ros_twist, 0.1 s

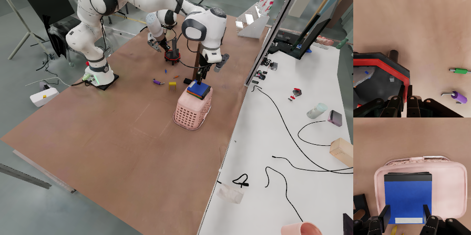R 707 -442 258, 0 0 -100, -10 -99 0, 56. L 264 -33 80, 8 47 -88, -95 29 7, 7. Camera 861 -1149 871, -22 54 -81, 89 44 6

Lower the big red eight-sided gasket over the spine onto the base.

right_twist: {linear: {x: 0.000, y: 0.000, z: 0.000}, angular: {x: 0.00, y: 0.00, z: 0.00}}
right_gripper: {position: 0.056}
left_twist: {linear: {x: 0.002, y: -0.004, z: 0.004}, angular: {x: -0.01, y: 0.02, z: 0.01}}
left_gripper: {position: 0.020}
